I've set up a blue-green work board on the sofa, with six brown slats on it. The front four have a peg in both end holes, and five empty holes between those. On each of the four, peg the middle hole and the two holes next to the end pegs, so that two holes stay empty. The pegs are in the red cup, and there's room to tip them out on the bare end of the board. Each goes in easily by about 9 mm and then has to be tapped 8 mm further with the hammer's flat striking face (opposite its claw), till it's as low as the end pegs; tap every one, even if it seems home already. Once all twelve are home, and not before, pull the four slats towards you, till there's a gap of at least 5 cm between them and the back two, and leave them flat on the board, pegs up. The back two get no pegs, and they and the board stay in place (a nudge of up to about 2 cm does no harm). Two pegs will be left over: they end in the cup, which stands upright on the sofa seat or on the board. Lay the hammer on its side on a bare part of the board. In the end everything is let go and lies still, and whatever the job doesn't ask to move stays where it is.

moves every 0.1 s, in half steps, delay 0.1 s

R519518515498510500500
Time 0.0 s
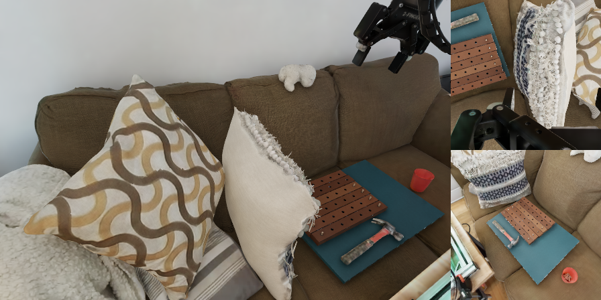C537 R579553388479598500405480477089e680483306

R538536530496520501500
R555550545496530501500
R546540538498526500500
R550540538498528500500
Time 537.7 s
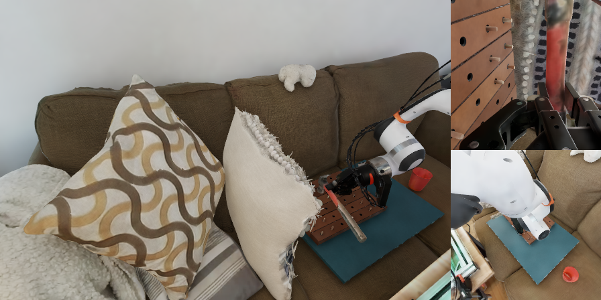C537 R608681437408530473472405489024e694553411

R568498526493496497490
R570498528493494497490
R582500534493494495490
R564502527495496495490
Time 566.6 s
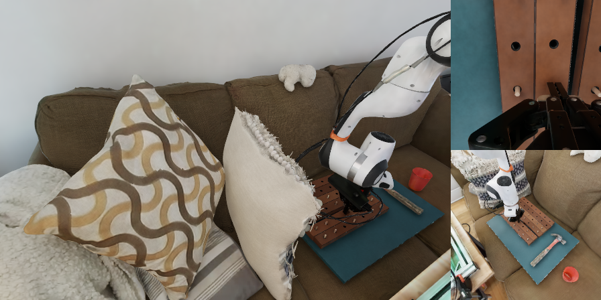C537 R629702426500600502453498588005e640539406

R539510436494498501495
R533512439494498501495
R526512442
R516510452e515506505
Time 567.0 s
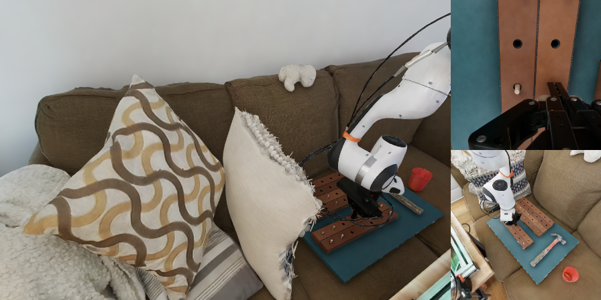C537 R634702421500600501453499588005e653542411

R512510455e504502501
R510508455
R514506453
R516506454
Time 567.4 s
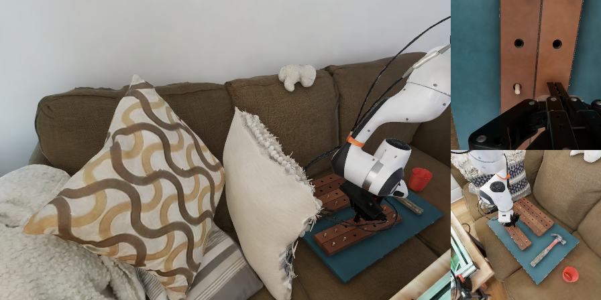C537 R635703418500600502452499588005e655542412

R516508456e504498499
R515508461e502498500
R513508463
R514506465
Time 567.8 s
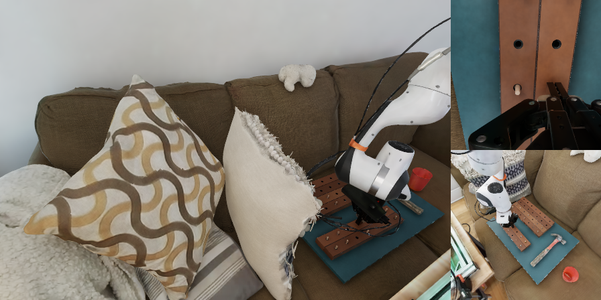C537 R635703416500600502452498588005e656542412

R513506469
R511506473
R512506475
R512506475
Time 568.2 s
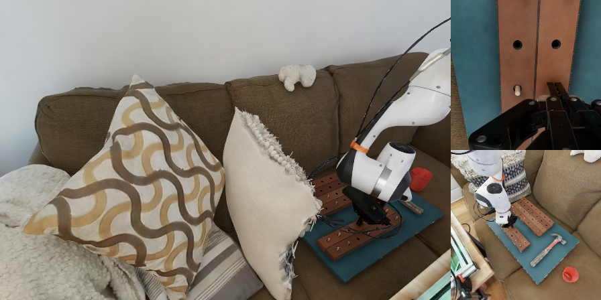C537 R636703416500600502452498588005e656542412

R510504476
R507504480
R502502489
hold
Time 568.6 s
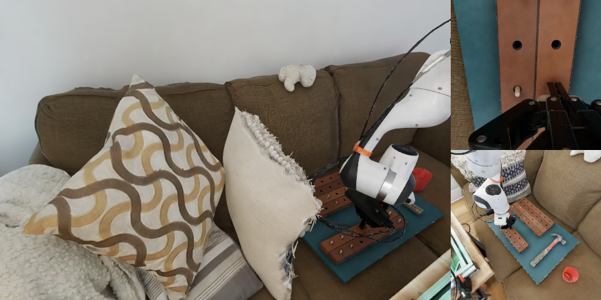C537 R637703412500600500453500588005e656542412

R496500503
R494500503
R494500503
R494500503
R494500503
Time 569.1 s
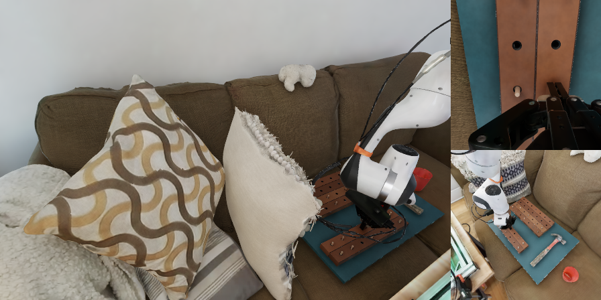C537 R637703412500600500453500588005e656542412

R494500503
R494500503
R494500503
R494500503
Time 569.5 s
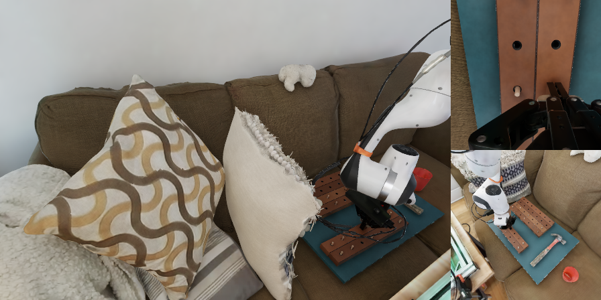C537 R637703412500600500453501588005e656542412

R496500503
R496500503500500502523
R496500503500500502523
R497500505502500502521
R499498508504500499512e491494498
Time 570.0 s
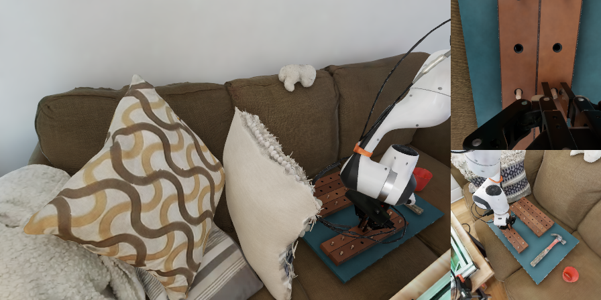C537 R637704412499600499453501588027e655542412

R498478511e484470489
R502456510
R491446530
R479440553
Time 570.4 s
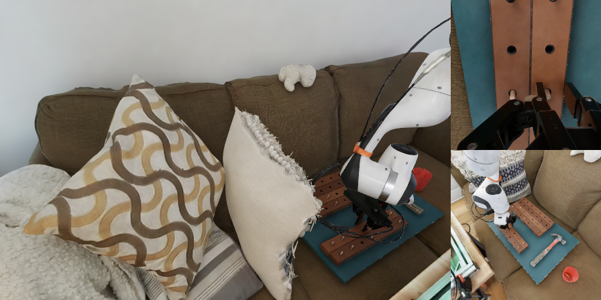C537 R635701414499600500453500588028e651538409

R483448550
R471456564
R464466570
R465476576
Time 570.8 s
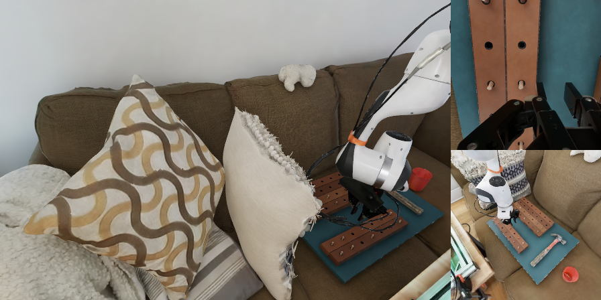C537 R630695423499600499452500588028e639530402

R460482583
R457488585
R462492582
R468500579
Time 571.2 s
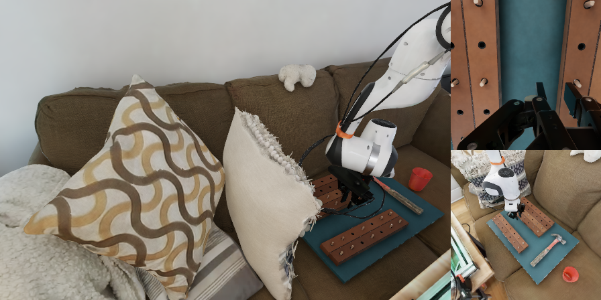C537 R623693433499600500452500588028e627527395

R477508571
R485516562
R493522552
R500526543
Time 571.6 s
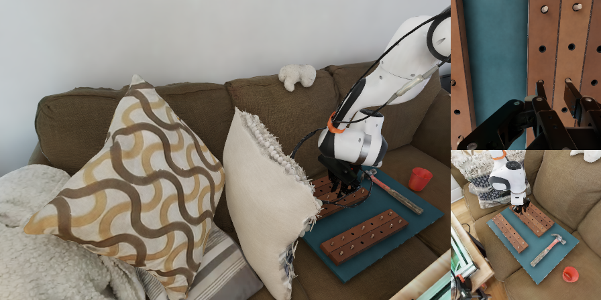C537 R618691443498600500453499588028e621528391

R502530534
R503532528
R504534524
R504534522
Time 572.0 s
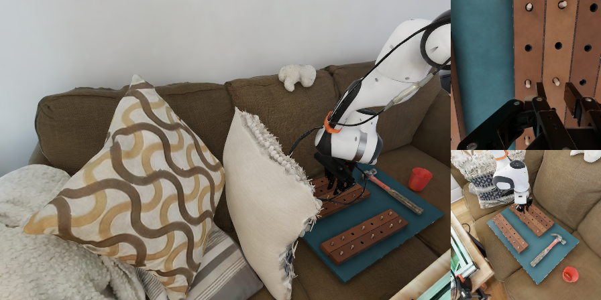C537 R616693446498600500453499588028e620531391

R504534522
R504532524
R508528519
R509524517
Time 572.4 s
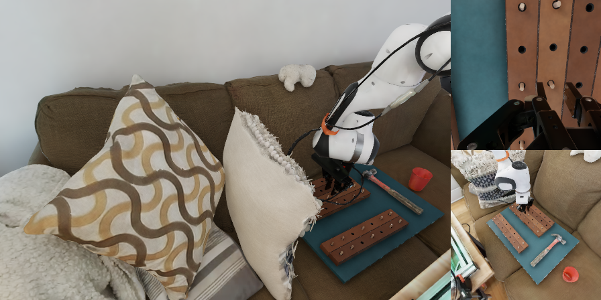C537 R615695448499600500453499588028e619533392

R510520512
R512518510
R512518508
R512518508
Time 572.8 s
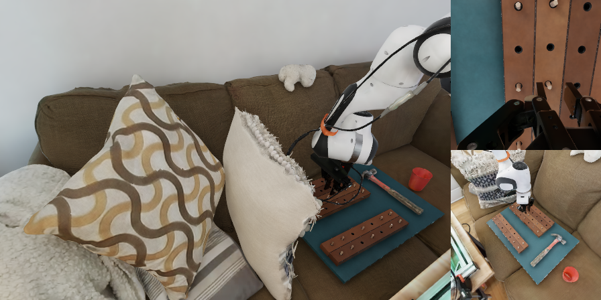C537 R615695448499600500453499588028e619534392

R511516506
R507512505
R503506504
hold
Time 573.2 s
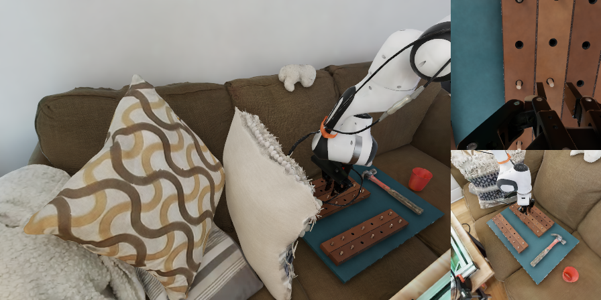C537 R617698449500600500453500588028e618536393

hold
hold
hold
hold
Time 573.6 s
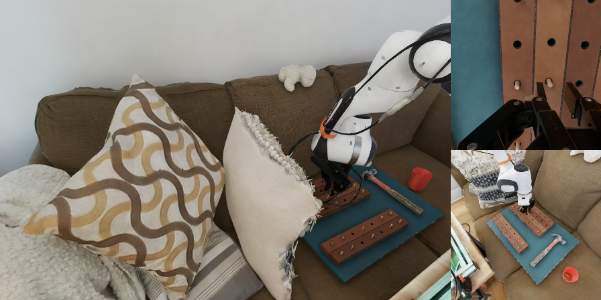C537 R617698449500600500453500588028e618537393

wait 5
R502504498
R502510500
R502516500
R502522500
R502522500
R500526502
R497528505
R495528505
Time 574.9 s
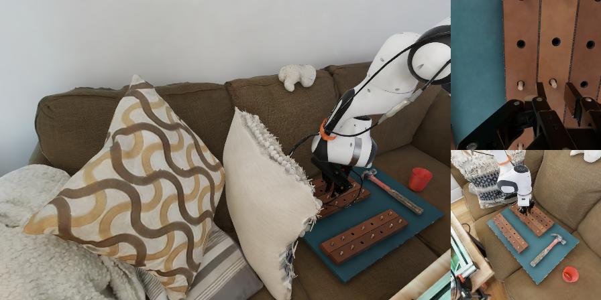C537 R617699448501600500452501588028e618538393

R495528505
R495524505
R495522505
R495518507
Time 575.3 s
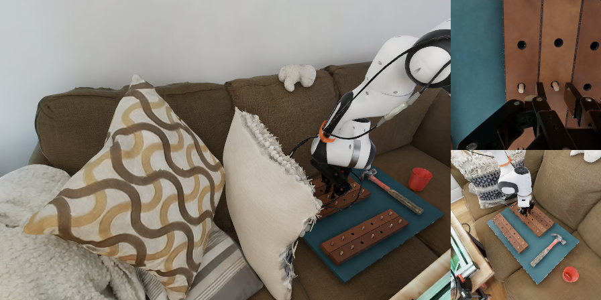C537 R617701448501600499452501588028e618539393

R495516507
R495514507
R495512505
R495512505
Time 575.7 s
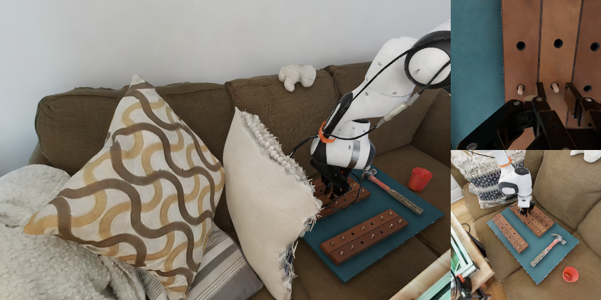C537 R617702448500600499453501588028e618540394

R499508504
R499504504
hold
hold
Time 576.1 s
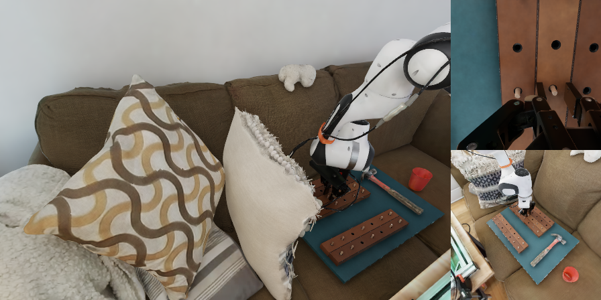C537 R617703449500600500453500588028e619541395

hold
hold
hold
hold
R500498500498500500471
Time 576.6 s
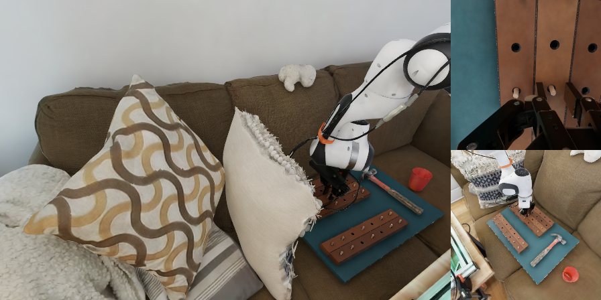C537 R617703449500600500453500588027e619541395

R500498500498502500471
R500498500498502500475
R500498500498500500486
R503500495498500500495
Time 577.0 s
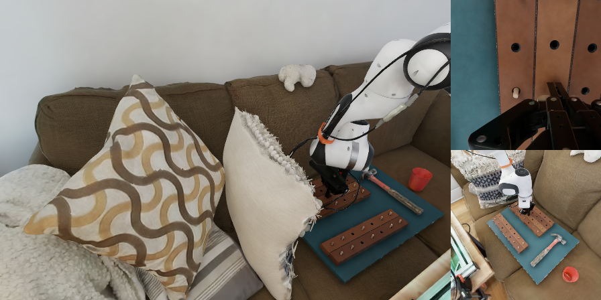C537 R617703449500600500453500588005e619541395

R506500491498500500495
R512500479498500500495
R519500470
R526500456
R532500443
R542500429
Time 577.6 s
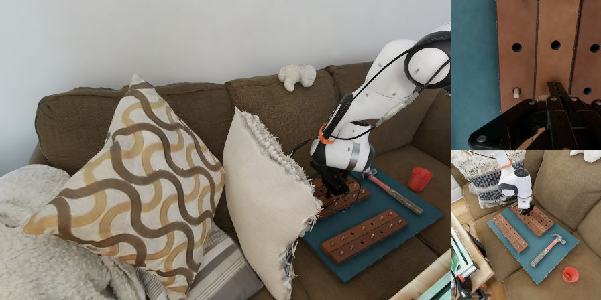C537 R617703448499600502452498588005e621541396

R548500418
R541498427494502499495
R541498427493502497495
R540500430493502497495
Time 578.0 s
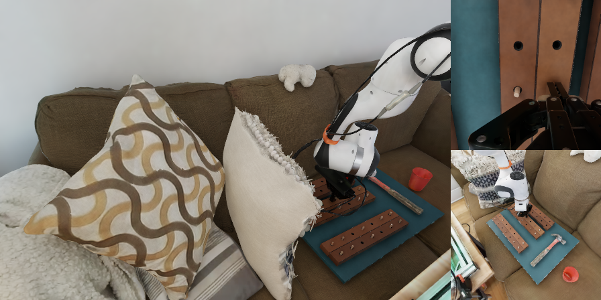C537 R621703443499600502453497588005e624539398

R536498432
R531498439
R530498442
R528498444
